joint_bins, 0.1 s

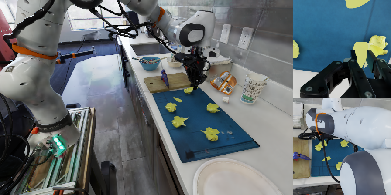R joints 3 30 3 -96 -3 126 1, 673 69 68, 0 -1 -100, -11 99 -1, 24. Camera 289 -535 451, 17 82 -55, 97 -22 -4

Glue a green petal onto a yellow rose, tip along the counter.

131 125 126 123 129 130 143 1
